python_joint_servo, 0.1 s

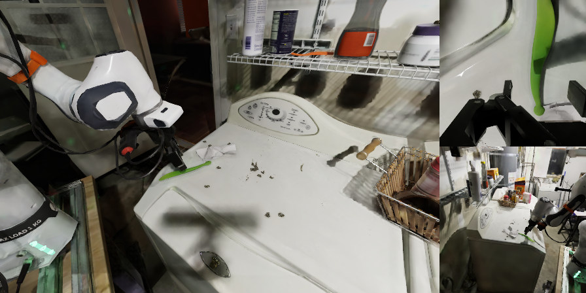R joints 25 -18 -42 -160 -39 160 34, 420 -84 56, 25 -7 -96, 27 96 0, 66. Camera 284 -527 444, 44 67 -60, 82 -57 -4
arm.servo_j([0.436, -0.308, -0.739, -2.799, -0.674, 2.785, 0.590])
arm.gripper.move(0.066)

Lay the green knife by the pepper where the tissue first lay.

arm.servo_j([0.548, -0.133, -0.828, -2.745, -0.527, 2.903, 0.488])
